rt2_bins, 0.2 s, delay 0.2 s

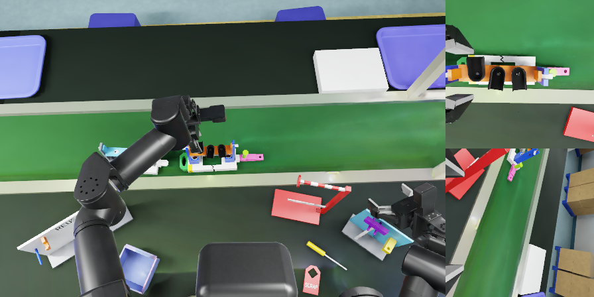R 354 -427 252, 75 33 -57, 40 -92 -1, 107. L 543 131 176, -9 -19 -98, -99 -7 11, 57. Camera 76 23 1252, 38 2 -92, 1 -100 -2

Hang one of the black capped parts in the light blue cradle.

0 128 128 128 128 128 128 0 127 128 127 128 128 128 122
